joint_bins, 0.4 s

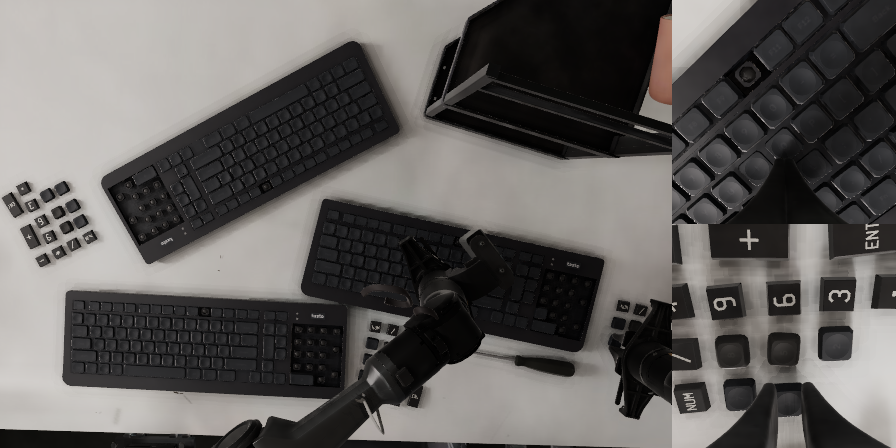R joints -24 96 -40 2 39 73, 217 -402 23, -1 0 -100, -98 19 1, 15. L joints -55 140 -120 0 65 -1, 314 -125 26, 8 -10 -99, -80 -60 0, 0. Camera 470 14 872, -10 2 -99, 3 -100 -2

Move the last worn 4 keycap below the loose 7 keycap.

128 128 129 128 127 128 0 128 128 128 128 128 128 0
